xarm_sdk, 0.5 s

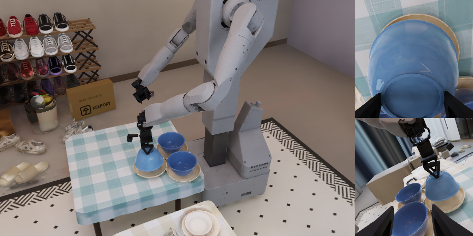R 430 -191 276, 8 100 3, 89 -6 -45, 44. L 510 142 162, 0 -1 -100, -19 -98 1, 71. Base. Camera 825 1534 1343, -28 -78 -56, -94 34 0
right.set_servo_cartesian([429.7, -190.8, 275.6, -86.4, -63.4, -7.8])
right.set_gripper_position(419)
left.set_servo_cartesian([509.9, 141.7, 162.5, 179.6, -0.1, -10.9])
left.set_gripper_position(673)
base.move(0.0, 0.0, 0.0)

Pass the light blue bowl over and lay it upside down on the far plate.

right.set_servo_cartesian([429.8, -193.1, 275.6, -86.4, -63.4, -7.8])
right.set_gripper_position(424)
left.set_servo_cartesian([511.9, 138.9, 156.4, 179.9, -0.3, -11.2])
left.set_gripper_position(293)
